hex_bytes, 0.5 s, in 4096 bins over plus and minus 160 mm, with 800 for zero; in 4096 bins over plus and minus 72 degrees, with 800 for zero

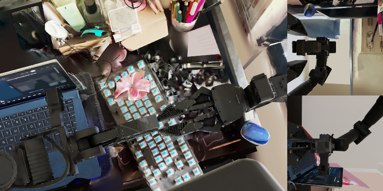R 36 858 99, -95 1 -31, -31 0 95, 17. L 20 856 96, 95 0 30, 0 -100 0, 55. Camera 1065, 0 98 18, 100 0 0

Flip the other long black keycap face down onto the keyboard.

7FD80C7EE7FD7FD803FFF7FC7FE7F48068007FDE13
